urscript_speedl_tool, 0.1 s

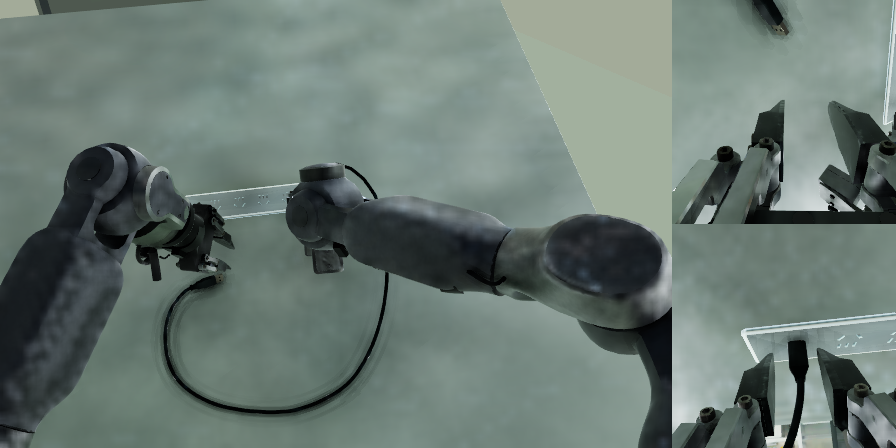R -38 870 682, -9 74 66, -99 1 -14, 31. L -160 805 521, 25 92 30, 13 -34 93, 30. Camera 898, 0 81 58, 100 0 0

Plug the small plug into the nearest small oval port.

speedl(in_tool([0.017, 0.024, -0.122, -0.03, 0.02, 0.03]), a=5) # right
rq_move(162) # right
speedl(in_tool([0.000, 0.000, 0.000, 0.00, 0.00, 0.00]), a=5) # left
rq_move(167) # left
